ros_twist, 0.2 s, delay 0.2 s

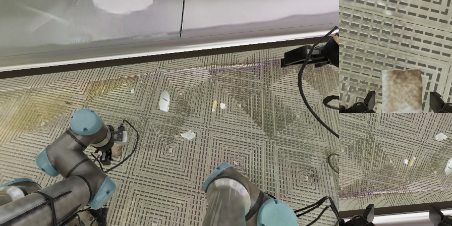R 372 -371 427, 46 0 -89, 3 100 2, 88. L 297 203 10, 0 1 -100, -100 6 0, 87. Camera 74 6 796, 43 -7 -90, -8 -100 4

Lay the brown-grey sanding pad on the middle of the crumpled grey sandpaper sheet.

right_twist: {linear: {x: 0.000, y: 0.000, z: 0.000}, angular: {x: 0.00, y: 0.00, z: 0.00}}
right_gripper: {position: 0.088}
left_twist: {linear: {x: 0.000, y: 0.000, z: 0.000}, angular: {x: 0.00, y: 0.00, z: 0.00}}
left_gripper: {position: 0.046}
